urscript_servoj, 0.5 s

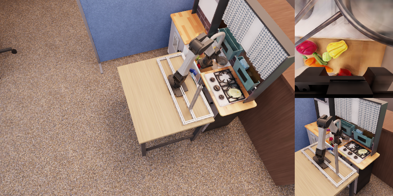R joints 19 110 50 -17 -13 19, 265 150 84, 14 29 -95, 5 -96 -29, 38. Camera -442 -696 1454, 13 44 -89, 96 -29 0
servoj([0.3400, 1.9123, 0.8770, -0.2981, -0.2287, 0.3370])
rq_move(125)

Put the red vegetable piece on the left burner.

servoj([0.2804, 1.8063, 0.9479, -0.4643, -0.2276, 0.3667])
rq_move(162)
